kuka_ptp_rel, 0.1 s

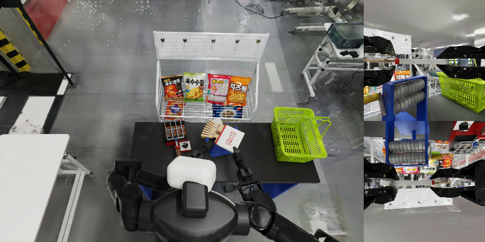R joints 72 -59 -11 -156 54 35 -20, 353 -227 286, 96 27 -1, 0 0 100, 12. L joints -51 34 -103 -137 -55 65 -5, 404 -123 286, 76 -65 1, 1 0 -100, 23. Camera -124 31 1322, 53 2 -85, 3 -100 -1

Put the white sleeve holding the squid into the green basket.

R: GRIP(0.0)
L: PTP_REL {A1 0.16, A2 0.69, A3 -0.90, A4 -0.93, A5 -1.15, A6 0.76, A7 -0.23}
L: GRIP(24.5)
